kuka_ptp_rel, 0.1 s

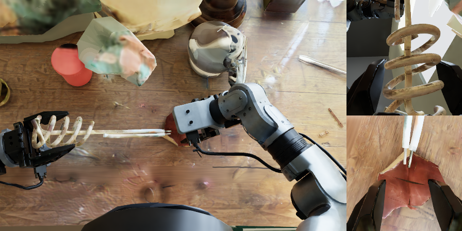R joints -55 -36 49 18 5 5 70, 248 -35 14, -19 58 -79, 95 30 -1, 45. L joints -9 62 -26 22 101 30 84, 216 173 128, 35 -93 15, 93 32 -16, 55. Camera 129 18 689, 21 -5 -98, 4 -100 6

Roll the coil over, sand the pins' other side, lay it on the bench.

R: GRIP(44.4)
L: PTP_REL {A1 -0.08, A2 0.27, A3 -0.37, A4 -0.11, A5 -0.27, A6 0.22, A7 -0.04}
L: GRIP(52.4)
